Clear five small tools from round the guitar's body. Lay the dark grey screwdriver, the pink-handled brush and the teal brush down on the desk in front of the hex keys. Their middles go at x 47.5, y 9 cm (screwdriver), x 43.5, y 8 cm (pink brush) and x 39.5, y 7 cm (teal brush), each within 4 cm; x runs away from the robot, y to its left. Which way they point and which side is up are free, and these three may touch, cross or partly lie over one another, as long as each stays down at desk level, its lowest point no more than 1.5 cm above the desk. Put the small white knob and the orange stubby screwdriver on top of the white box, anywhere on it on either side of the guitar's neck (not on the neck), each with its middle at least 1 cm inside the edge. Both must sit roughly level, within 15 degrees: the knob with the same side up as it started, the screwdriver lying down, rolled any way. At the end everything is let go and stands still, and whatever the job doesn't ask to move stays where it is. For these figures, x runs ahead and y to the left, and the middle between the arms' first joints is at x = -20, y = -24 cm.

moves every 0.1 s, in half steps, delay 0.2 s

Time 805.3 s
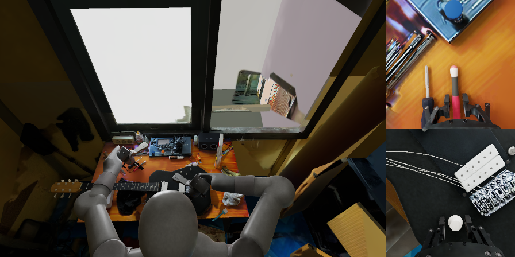C547 R489781368478596515554500584035e577692341 L403793432515594532578508438022e390712335

hold
hold
hold
hold
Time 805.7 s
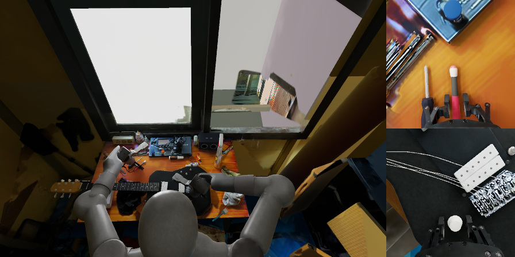C547 R489782368478597514554500584035e577691341 L403793432515594532578508438022e389712335

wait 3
R500490502 L500486500
R502482502 L500472500
R505466520502504502500 L512434495
R506452536504508502500 L523408487
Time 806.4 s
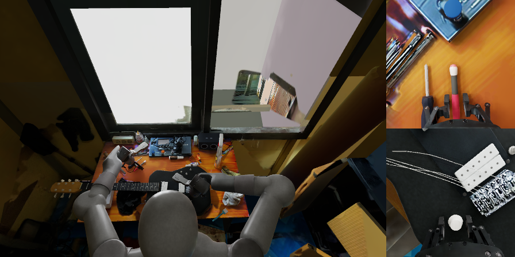C547 R490780368478597514554500584035e577689341 L403791432515594532578508439022e388710334

R513454569508518504500e504472492 L552402468502506498500
R518462593512522507500 L578410450500508498500
R523478605512526507500 L597442437500510498500
R521488607512528507500 L603466433500510498500
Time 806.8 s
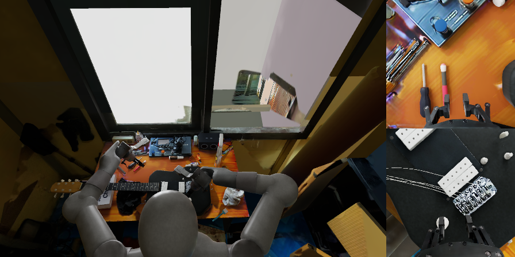C547 R492771383477595522565498576035e578686340 L415772423516594530577507437022e381705329

R521496607510526506500 L608492423498510498506
R521500605510526508500 L612498421498510496506
R521502605512528509500 L606500419498510500506
R521502605510526506500 L604498421500510502500
